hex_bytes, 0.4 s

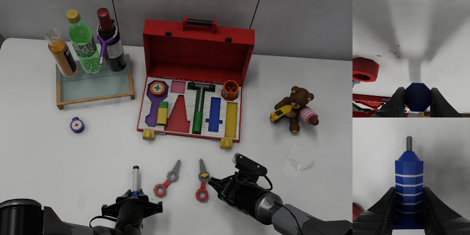R 153 911 206, 11 97 22, 87 2 -49, 24. L -106 910 205, -1 76 66, -100 2 -5, 23. Camera 954, 0 91 42, 100 0 0

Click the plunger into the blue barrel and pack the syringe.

8774E9537AE96C5842FFF5B663C528A8D872620FFF
